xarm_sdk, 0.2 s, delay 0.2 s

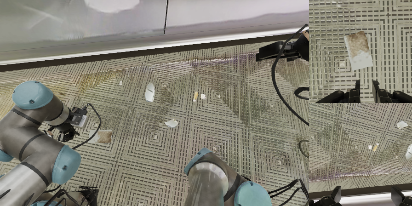R 372 -371 427, 46 0 -89, 3 100 2, 88. L 300 278 110, 0 0 -100, -95 31 0, 24. Camera 74 6 796, 43 -7 -90, -8 -100 4
right.set_servo_cartesian([372.3, -371.1, 427.0, 179.0, 27.3, 177.8])
right.set_gripper_position(850)
left.set_servo_cartesian([300.4, 277.7, 110.3, -179.9, 0.1, -108.2])
left.set_gripper_position(237)

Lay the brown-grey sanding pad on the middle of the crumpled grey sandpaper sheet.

left.set_servo_cartesian([299.4, 204.9, 69.1, -179.8, 0.1, -94.2])
left.set_gripper_position(786)
